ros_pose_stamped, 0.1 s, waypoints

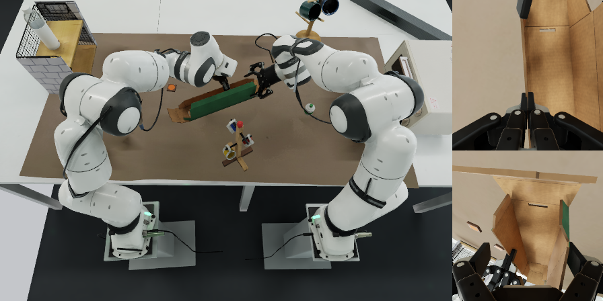R 559 -68 63, 5 73 -68, -86 -31 -40, 88. L 563 27 59, 15 -26 -96, -94 -35 -5, 4. Camera -203 21 1079, 40 0 -92, 1 -100 0
right_pose: {position: {x: 0.5586, y: -0.0683, z: 0.0635}, orientation: {x: -0.789, y: 0.467, z: 0.177, w: 0.357}}
right_gripper: {position: 0.0876}
left_pose: {position: {x: 0.5625, y: 0.0266, z: 0.0591}, orientation: {x: 0.809, y: -0.568, z: 0.136, w: 0.063}}
left_gripper: {position: 0.0039}

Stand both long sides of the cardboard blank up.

right_pose: {position: {x: 0.5763, y: -0.0658, z: 0.0391}, orientation: {x: -0.784, y: 0.497, z: 0.229, w: 0.292}}
left_pose: {position: {x: 0.5628, y: 0.0264, z: 0.0594}, orientation: {x: 0.810, y: -0.568, z: 0.135, w: 0.065}}
left_gripper: {position: 0.0002}
